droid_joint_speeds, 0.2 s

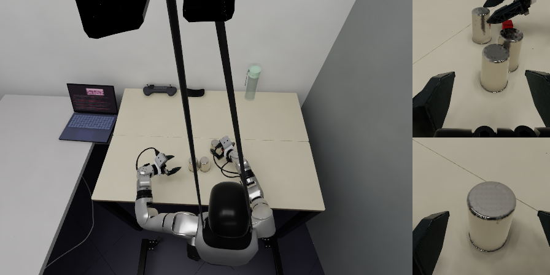R joints -56 -5 16 29 13 37 18, 438 7 76, 72 56 -42, 61 -79 0, 81. L joints -13 62 7 18 -39 9 -72, 314 213 124, 52 -78 -34, -84 -55 0, 66. Camera -162 42 1031, 56 2 -83, 1 -100 -2

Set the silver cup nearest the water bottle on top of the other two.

[-0.17, 0.11, -0.01, 0.53, -0.05, -0.35, 0.03, 0.01, 0.00, 0.00, 0.00, 0.00, 0.00, 0.00, 0.00, 0.19]
